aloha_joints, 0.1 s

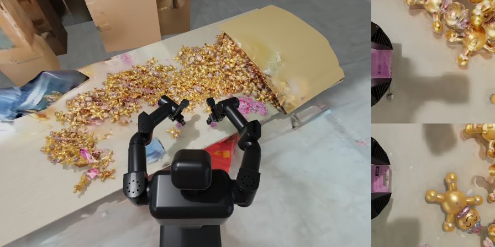R joints -75 -22 71 -53 -82 73 -12, 593 -173 34, 23 10 -97, 40 -92 0, 42. L joints -88 8 -104 -47 88 61 -7, 590 59 32, 18 -17 -97, -67 -75 0, 44. Camera -180 15 1346, 50 1 -87, -1 -100 -1
[-1.540, 0.143, -1.811, -0.814, 1.541, 1.065, -0.114, 0.47, -1.311, -0.381, 1.239, -0.918, -1.424, 1.277, -0.205, 0.45]

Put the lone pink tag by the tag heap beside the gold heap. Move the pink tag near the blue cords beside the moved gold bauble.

[-1.532, 0.127, -1.831, -0.781, 1.518, 1.046, -0.147, 0.35, -1.315, -0.380, 1.289, -0.911, -1.467, 1.240, -0.209, 0.33]
